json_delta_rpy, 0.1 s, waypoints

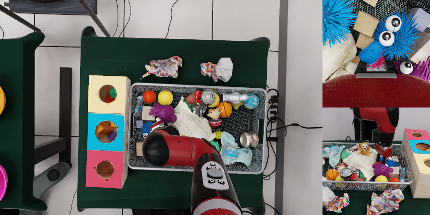R 566 10 49, 6 -12 -99, 89 45 0, 32. Camera 675 33 1031, -1 -1 -100, -3 -100 1

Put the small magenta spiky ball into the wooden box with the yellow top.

{"arm": {"position": {"x": 1.5, "y": -1.8, "z": -2.7}, "rotation": {"roll": 0.0, "pitch": -0.1, "yaw": -0.2}, "grip": 0.72}}
